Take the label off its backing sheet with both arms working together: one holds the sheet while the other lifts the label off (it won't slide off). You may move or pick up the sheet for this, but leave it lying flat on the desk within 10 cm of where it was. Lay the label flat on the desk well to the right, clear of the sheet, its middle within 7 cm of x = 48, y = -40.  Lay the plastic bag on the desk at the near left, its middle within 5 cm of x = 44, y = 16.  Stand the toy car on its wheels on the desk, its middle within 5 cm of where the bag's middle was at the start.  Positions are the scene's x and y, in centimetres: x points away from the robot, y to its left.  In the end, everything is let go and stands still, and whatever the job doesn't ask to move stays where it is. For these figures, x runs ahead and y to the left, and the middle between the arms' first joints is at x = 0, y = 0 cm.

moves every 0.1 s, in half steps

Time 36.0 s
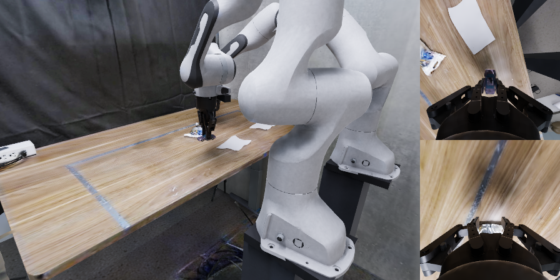C523 R497609580500600500595500470056e582495515 L496598482500600500540500409026e537458404

hold
hold
hold
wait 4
R500514500 L479500479
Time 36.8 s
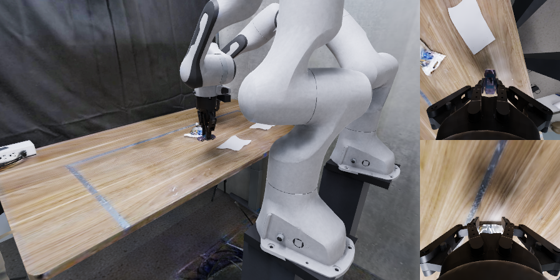C523 R497610580500600500595500470056e582495516 L496598482500600500540500409026e537458404

R499528498 L458500457
R499532498 L444500442
R499526498 L450500448
R499518498 L458500457
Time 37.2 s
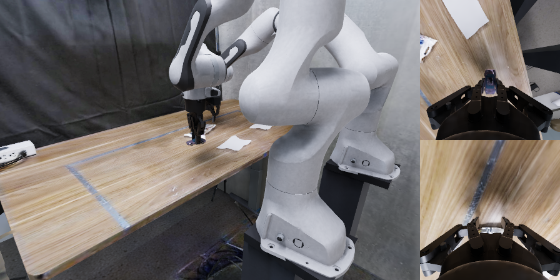C523 R497616579500600499595500470056e581498517 L486598470500600500541500409026e534456400

R497516495 L455500456
R497516495 L449500452
R499512496 L452500451
R498506491 L454500451
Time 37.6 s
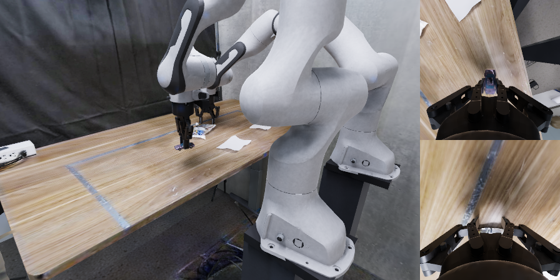C523 R496619578500600499595500470056e580499517 L475598460500600500541500409026e532456396

R496502486 L453500453
R495498482 L449500452
R495496480 L449500452
R497498480500498500500 L451500453
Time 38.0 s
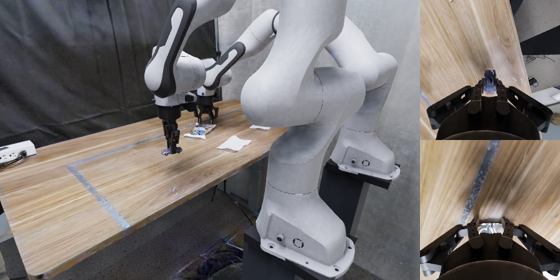C523 R495619574500600499595500470056e580498515 L465598449500600500541500409026e529456394

R497500480 L453500453
R494500477500496500500 L451500453
R493498473502494501500 L451502453
R490496468 L449502452
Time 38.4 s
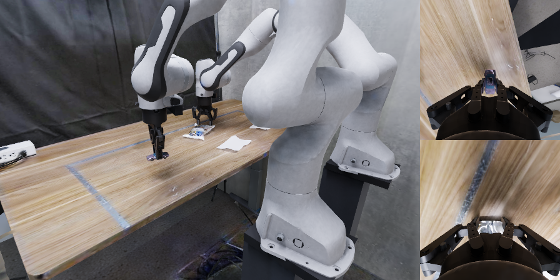C523 R493619570499600499596500472056e579497514 L456597440500600500541500409026e527456392

R490498462501494498500 L451502455
R489498457501494498500 L449502454
R488498455500494500500 L449502454
R487498444502492501500 L470502475
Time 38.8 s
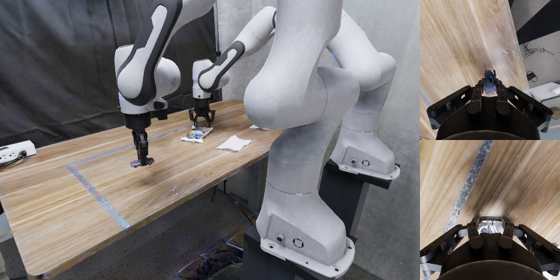C523 R489619560499600499597500477056e578495511 L445597428500600500541500409026e524457392

R487498438500490500500 L490502497
R485498435501492498500 L504502509
R487498438501492498500 L501502504
R489498438502490501500
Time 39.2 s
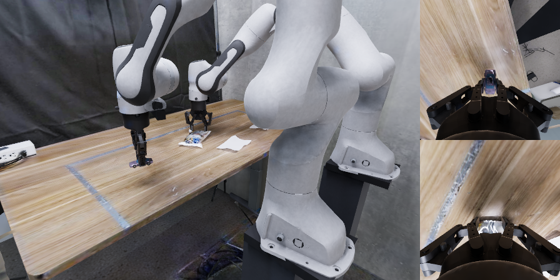C523 R486619547500600499599500484056e576492507 L445597429500600500540500409026e524457393

R491500439502492501500
R493498438502492501500
R491498437501492498500
R491498437500492500500
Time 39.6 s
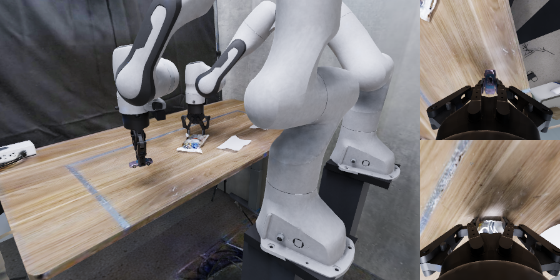C523 R483619533500600499600500491056e575490502 L445598429500600500540500409026e524457393

R493498438502492501500
R496498436502490501500
R497498437501492498500
R497498437501492498500
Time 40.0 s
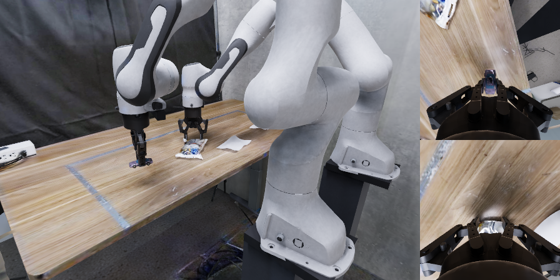C523 R481619519500600499600500497056e574488498 L445598429500600500540500409026e524457393

R499498437502490501500
R501498438502492501500
R500498435500492500500
R501498440500492500500
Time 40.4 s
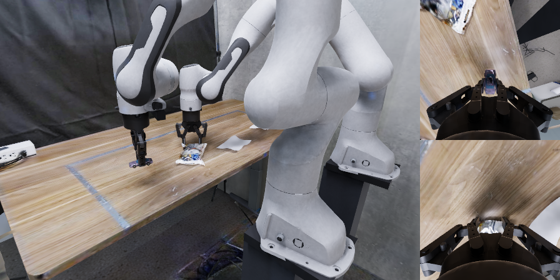C523 R480619506500600499600500504056e573486494 L445598429500600500540500409026e524457393

R502498444500492500500
R506498466
R505498474502496499500
R504498478
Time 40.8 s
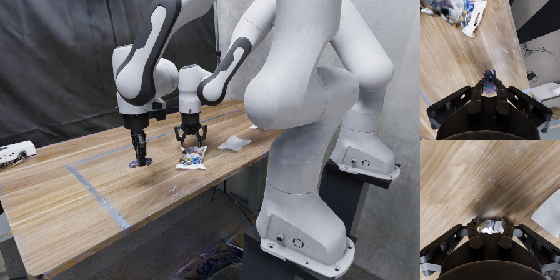C523 R480619498500600499600500508056e573485491 L445598429500600500540500409026e524457393

R503500468502496501500
R503498474
R504498485500498500500
R505498489
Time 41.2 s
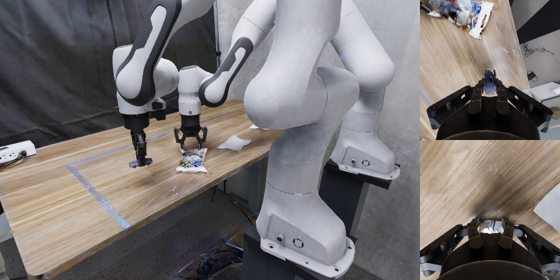C523 R480619493500600499600500509056e573484489 L445598429500600500540500409026e524457393

R502498486500496500500
R504500485
R504498487
R505498489
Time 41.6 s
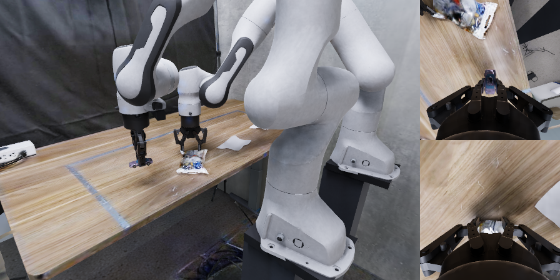C523 R480619490500600499599500511056e573484488 L445598429500600500540500409026e524457393

R503498497
hold
hold
hold
R500480521502498499529 L507502525
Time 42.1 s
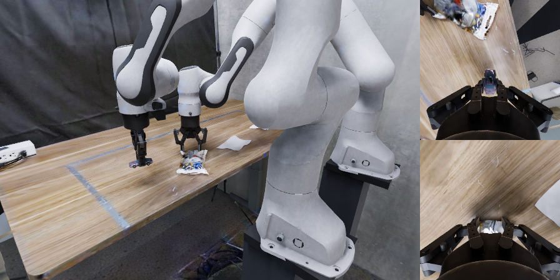C523 R480618490500600499599500511057e573483488 L445598429500600500540500409026e524457393

R499462539502498501529 L517502549
R501442546500500500527 L524502569
R506438537498500499518 L523502565
R507442527499498498510 L519502557
